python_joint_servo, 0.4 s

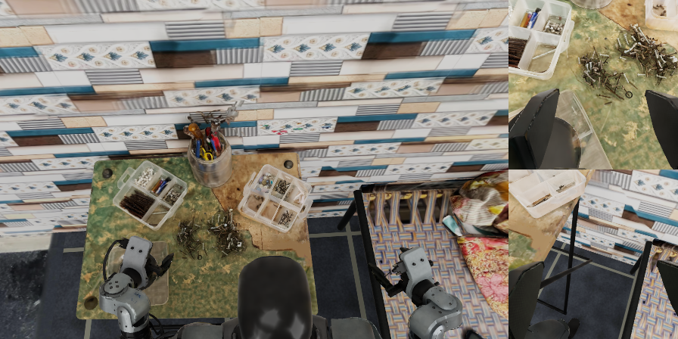R joints 9 -37 -67 -49 14 74 84, 177 -276 191, 74 34 -57, 39 -92 -4, 82. L joints -3 44 48 -42 1 80 -81, 220 267 147, 70 -36 -62, -40 -91 7, 66. Camera -38 52 1095, 45 -2 -89, -3 -100 1
right.servo_j([0.157, -0.654, -1.174, -0.850, 0.247, 1.300, 1.472])
right.gripper.move(0.082)
left.servo_j([-0.061, 0.767, 0.841, -0.728, 0.017, 1.403, -1.408])
left.gripper.move(0.066)

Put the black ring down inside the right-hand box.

left.servo_j([-0.013, 0.718, 0.625, -0.733, -0.031, 1.239, -1.224])
left.gripper.move(0.022)
